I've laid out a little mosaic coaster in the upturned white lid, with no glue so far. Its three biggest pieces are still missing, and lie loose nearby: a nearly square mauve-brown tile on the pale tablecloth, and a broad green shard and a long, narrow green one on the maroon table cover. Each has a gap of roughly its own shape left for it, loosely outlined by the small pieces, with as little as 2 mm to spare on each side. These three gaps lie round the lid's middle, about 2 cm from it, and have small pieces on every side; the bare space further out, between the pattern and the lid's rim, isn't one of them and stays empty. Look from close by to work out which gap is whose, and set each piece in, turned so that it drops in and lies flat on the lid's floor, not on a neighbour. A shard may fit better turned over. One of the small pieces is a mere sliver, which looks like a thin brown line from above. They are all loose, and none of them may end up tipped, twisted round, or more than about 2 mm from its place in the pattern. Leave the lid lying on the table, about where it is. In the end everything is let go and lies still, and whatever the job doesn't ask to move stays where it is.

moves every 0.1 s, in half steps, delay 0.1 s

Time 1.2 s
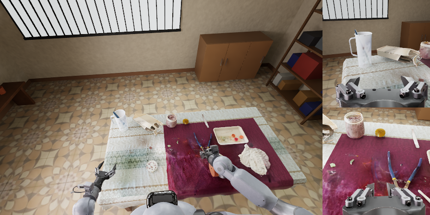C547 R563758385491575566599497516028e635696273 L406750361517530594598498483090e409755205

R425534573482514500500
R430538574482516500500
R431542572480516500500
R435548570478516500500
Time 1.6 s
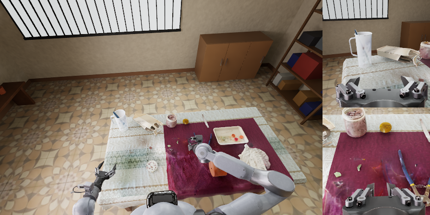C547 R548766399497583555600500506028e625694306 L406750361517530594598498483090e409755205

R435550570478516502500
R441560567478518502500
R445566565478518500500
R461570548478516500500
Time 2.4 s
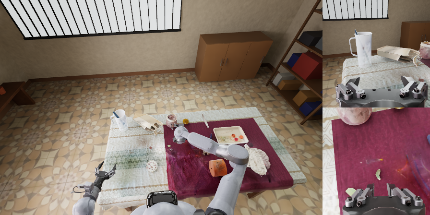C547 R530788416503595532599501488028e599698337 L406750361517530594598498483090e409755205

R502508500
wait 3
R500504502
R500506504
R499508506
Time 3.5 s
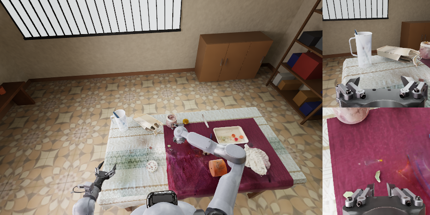C547 R530791418504595531599500486028e597700339 L406750361517530594598498483090e409755205

R499506506
R499508508
R499508506
R499506506
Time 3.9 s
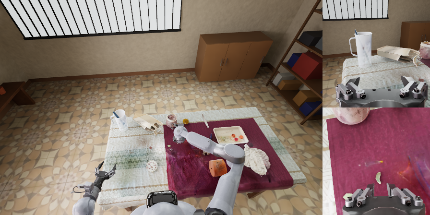C547 R530792419504595531599501486028e596700339 L406750361517530594598498483090e409755205

R499508506
R499508508
R499506506
R499506506
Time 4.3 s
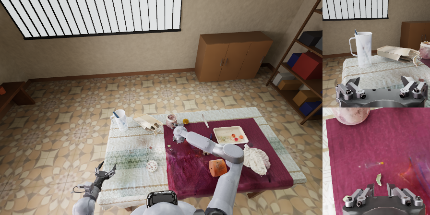C547 R530793420504595531599500486028e595701340 L406750361517530594598498483090e409755205

R499506508
R499508508
R499506506
R500508504
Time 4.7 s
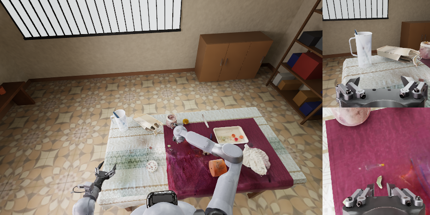C547 R530794421504595531599500486028e594701340 L406750361517530594598498483090e409755205

R499508506
R499506506e489494507
R500504504e491492505
R499502506
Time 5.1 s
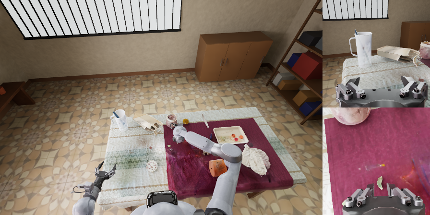C547 R530796422504595530599500487028e593701341 L406750361517530594598498483090e409755205

R498502504
R500506502
R500506502
R500508502
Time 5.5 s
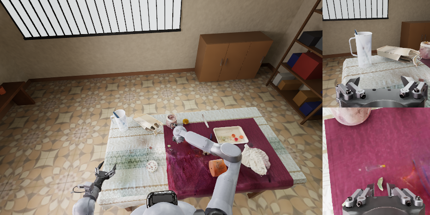C547 R530797422504595531599500487028e593701341 L406750361517530594598498483090e409755205

R500506502
R500506500
R500504500
R500504500
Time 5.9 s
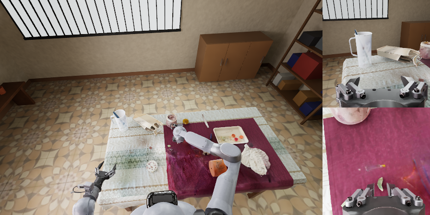C547 R530798422504595531599500487028e593701341 L406750361517530594598498483090e409755205

R500504500
R500504500
R500506500
R500506500
R500500500
hold
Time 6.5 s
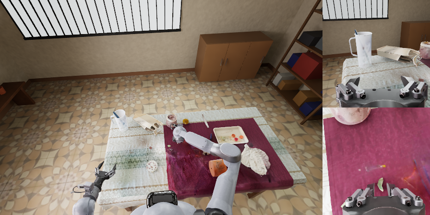C547 R530798423504595531599501487027e592702341 L406750361517530594598498483090e409755205

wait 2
R500500500500500500483
R500500500500500500483
R500500500500500500488
hold
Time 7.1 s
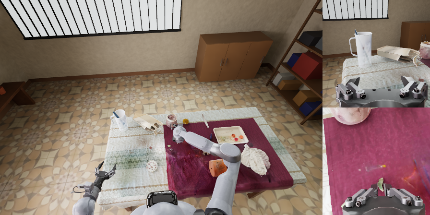C547 R529798423504595531599501487013e592701341 L406750361517530594598498483090e409755205

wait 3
R500496500
R500490500
R500482500
R500474502
R500480504
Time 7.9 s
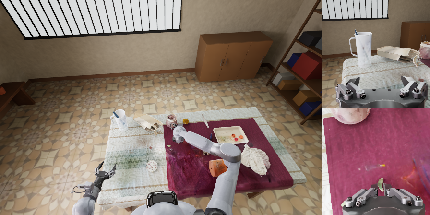C547 R530797422504595530599500486013e593701341 L406750361517530594598498483090e409755205

R500490504
R500496502
R500496502
R500496502
R500496502
hold
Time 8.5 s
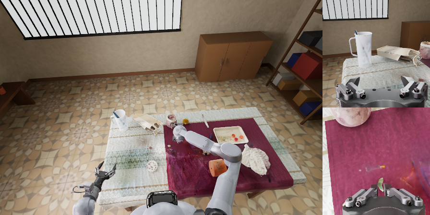C547 R530795423504595531599500486013e593700341 L406750361517530594598498483090e409755205

hold
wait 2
R487488487500502500500
R476478474500504500500
R451476449500506500500
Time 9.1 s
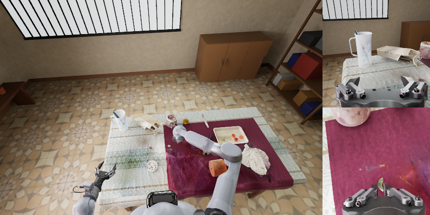C547 R529794421504595531599500485013e593700341 L406750361517530594598498483090e409755205

R436480431500510500500
R420486416500508500500
R418488414500508500500
R416494409500508502500e466512517
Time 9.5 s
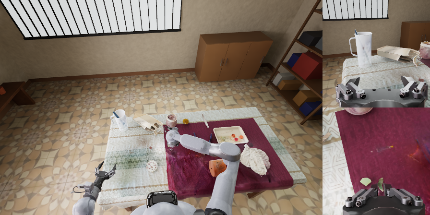C547 R517790408507595530597500477013e590699343 L406750361517530594598498483090e409755205

R416496409500510502500e458514518
R419502408498510500500
R419502408498508500500
R420502410498508500500
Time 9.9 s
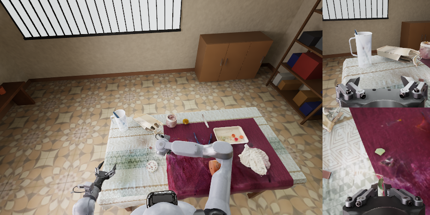C547 R501788390510595530595500468013e581700347 L406750361517530594598498483090e409755205

R421504408498510500500
R421508408498510500500
R420510410498510500500
R431512421500508500500e420502512
